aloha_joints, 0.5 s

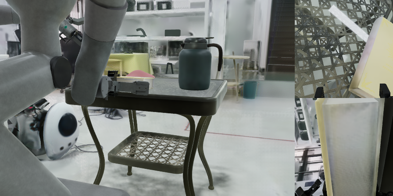R joints -54 28 -29 -95 111 -22 56, 167 -178 382, 98 16 -9, -9 -1 -100, 47. L joints -32 46 53 -109 -75 53 -10, 340 3 483, 7 -76 -64, -72 -48 49, 70. Camera -695 -595 500, 93 32 -18, 33 -95 0
[-0.566, 0.800, 0.929, -1.910, -1.302, 0.929, -0.171, 1.00, -0.951, 0.482, -0.498, -1.658, 1.945, -0.391, 0.969, 0.67]

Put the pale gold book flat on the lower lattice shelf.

[-0.566, 0.800, 0.929, -1.910, -1.302, 0.929, -0.173, 1.00, -0.961, 0.483, -0.489, -1.653, 1.948, -0.389, 1.002, 0.03]
